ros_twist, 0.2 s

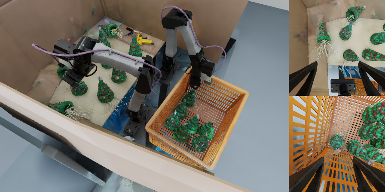R -222 -197 0, -21 -4 -98, -13 99 -1, 62. L 278 259 301, 44 -1 -90, 1 -100 1, 90. Camera -235 586 968, 24 -48 -85, -89 -45 0

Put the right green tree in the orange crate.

right_twist: {linear: {x: 0.045, y: 0.114, z: 0.177}, angular: {x: -0.02, y: 0.19, z: -0.64}}
right_gripper: {position: 0.063}
left_twist: {linear: {x: 0.000, y: 0.000, z: 0.000}, angular: {x: 0.00, y: 0.00, z: 0.00}}
left_gripper: {position: 0.090}
